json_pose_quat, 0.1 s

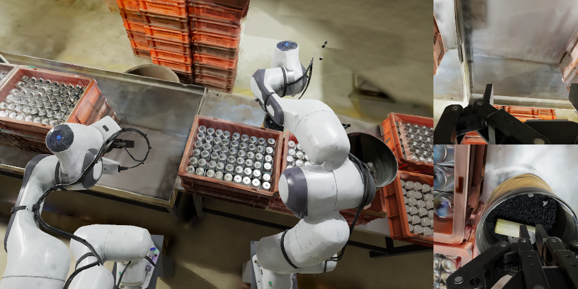R 601 -274 335, 1 -10 -99, 100 3 0, 14. L 347 352 388, 46 -1 -89, 1 100 -1, 88. Camera -84 -37 1192, 49 1 -87, 6 -100 1
{"right": {"position": [0.601, -0.274, 0.335], "rotation": [0.038, 0.695, 0.717, -0.035], "gripper": 0.014}, "left": {"position": [0.347, 0.352, 0.388], "rotation": [0.235, 0.006, 0.972, -0.004], "gripper": 0.088}}

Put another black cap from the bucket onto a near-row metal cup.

{"right": {"position": [0.567, -0.242, 0.336], "rotation": [0.014, 0.631, 0.776, -0.010], "gripper": 0.000}}
